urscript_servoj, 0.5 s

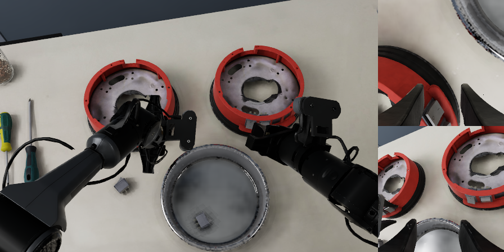R joints 38 60 -39 -21 30 61, 285 -163 222, 73 31 -61, -1 -88 -47, 41. L joints -32 115 -78 3 45 63, 358 48 77, 24 -11 -97, -94 21 -25, 36. Camera 14 -12 852, 43 -1 -90, -12 -99 -4
servoj([0.6557, 1.0470, -0.6808, -0.3665, 0.5240, 1.0724]) # right
rq_move(151) # right
servoj([-0.5560, 2.0134, -1.3601, 0.0584, 0.7900, 1.0961]) # left
rq_move(163) # left

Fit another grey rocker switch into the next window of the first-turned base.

servoj([0.6564, 1.0332, -0.6664, -0.3527, 0.4992, 1.0541]) # right
rq_move(149) # right
servoj([-0.5186, 1.7462, -1.0441, 0.1333, 0.9150, 1.7529]) # left
rq_move(152) # left
